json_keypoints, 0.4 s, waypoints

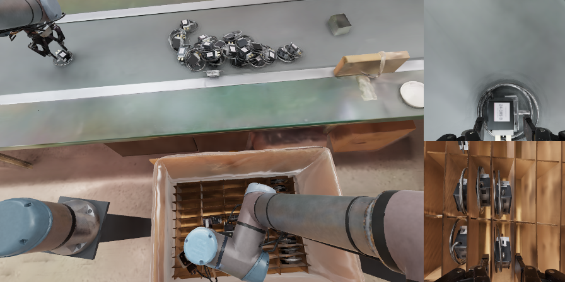R 5 103 -119, 0 -1 -100, -98 -21 0, 36. L 665 832 27, 2 3 -100, -89 46 0, 52. Camera 50 52 737, 35 10 -93, 12 -99 -6
{"right": {"points": [4.8, 103.9, 0.6, 32.2, 109.1, -119.4, -22.5, 97.2, -119.4]}, "left": {"points": [662.4, 828.4, 146.6, 632.8, 848.4, 26.5, 696.8, 815.6, 26.8]}}

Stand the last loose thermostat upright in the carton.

{"right": {"points": [4.8, 104.1, 8.7, 32.4, 109.6, -111.3, -22.5, 97.6, -111.3]}, "left": {"points": [663.2, 826.5, 149.0, 652.2, 838.4, 29.1, 679.7, 824.2, 29.2]}}
